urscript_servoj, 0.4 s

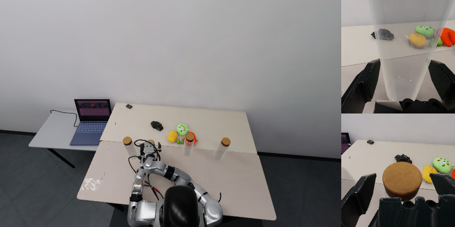R joints -85 24 41 42 66 28 -76, 347 173 206, 92 14 -37, 14 -99 0, 82. L joints 0 23 6 -20 -21 24 -16, 337 177 82, 95 -28 -16, -28 -96 0, 63. Camera -86 37 1017, 64 3 -77, 6 -100 0
servoj([-1.4806, 0.4186, 0.7148, 0.7258, 1.1498, 0.4841, -1.3243]) # right
rq_move(0) # right
servoj([-0.0036, 0.3930, 0.1095, -0.3423, -0.3586, 0.4102, -0.2767]) # left
rq_move(60) # left

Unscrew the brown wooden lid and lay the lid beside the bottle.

servoj([-1.4976, 0.4359, 0.7222, 0.7530, 1.1297, 0.4684, -1.3167]) # right
servoj([0.0067, 0.3929, 0.1150, -0.3467, -0.3606, 0.4086, -0.2753]) # left
rq_move(187) # left
